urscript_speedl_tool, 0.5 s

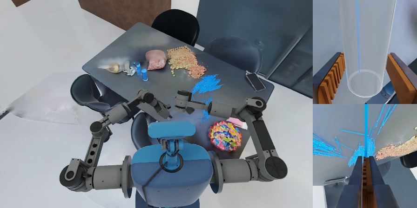R 187 966 600, 30 72 62, -65 -33 69, 0. L 65 1056 538, 59 80 -6, 35 -33 -88, 38. Camera 1114, -2 86 51, 100 2 0

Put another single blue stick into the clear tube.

speedl(in_tool([0.103, -0.004, -0.001, -0.01, 0.01, -0.01]), a=5) # right
rq_move(255) # right
speedl(in_tool([0.000, 0.000, 0.000, 0.00, 0.00, 0.00]), a=5) # left
rq_move(159) # left
